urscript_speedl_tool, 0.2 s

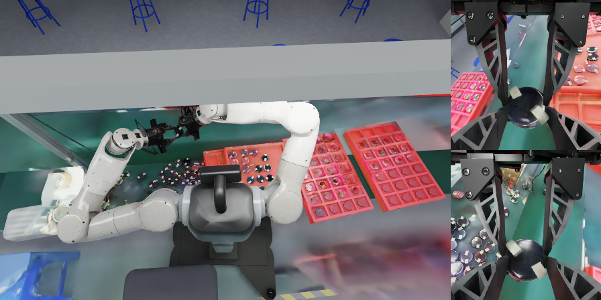R -196 875 551, -66 75 3, -34 -34 88, 39. L -222 878 542, 67 57 48, 34 34 -88, 38. Camera 1253, 0 89 46, 100 0 0

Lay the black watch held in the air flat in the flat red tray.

speedl(in_tool([0.000, 0.000, 0.000, 0.00, 0.00, 0.00]), a=5) # right
rq_move(255) # right
speedl(in_tool([0.000, 0.000, 0.000, 0.00, 0.00, 0.00]), a=5) # left
rq_move(76) # left
